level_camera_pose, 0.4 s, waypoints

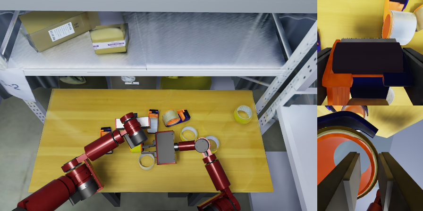R -41 1144 393, -96 29 0, 7 22 -97, 18. L -82 1133 508, 6 95 30, 100 -8 4, 58. Camera 1307, 2 88 48, 100 -2 0
R490786348404529500507522403018 L479783377506595530600492504058

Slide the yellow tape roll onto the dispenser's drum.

R496785348404528500507523403015 L479784377506596528600493502046
